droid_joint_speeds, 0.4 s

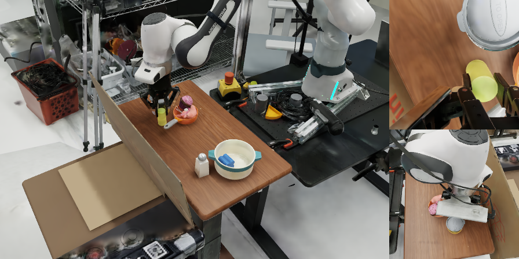R joints -12 34 0 -106 0 140 -89, 628 -126 51, 0 0 -100, -98 21 0, 30. Camera 1020 811 854, -37 -66 -66, -88 48 1

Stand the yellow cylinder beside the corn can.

[0.00, 0.01, 0.00, 0.01, 0.00, 0.00, 0.00, 0.45]
